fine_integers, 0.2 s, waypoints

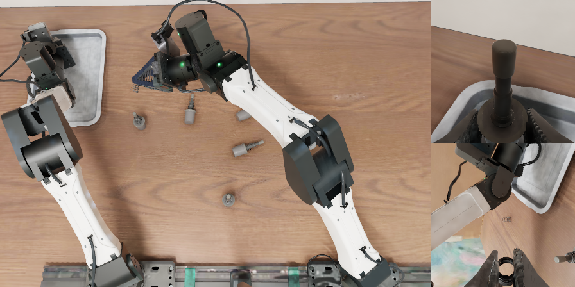R 417 225 179, -3 92 -38, 25 -37 -90, 14. L 613 520 38, 88 33 -34, 35 -94 0, 26. Camera 28 39 888, 32 2 -95, 0 -100 -2
41748,22524,17909,-19502,-2694,-1428,1376,61300,52010,3839,-23787,-4287,-16625,2575

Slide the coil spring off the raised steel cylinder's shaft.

41746,22522,17906,-19504,-2679,-1417,0,61499,51789,2523,-23866,-4285,-16469,4202
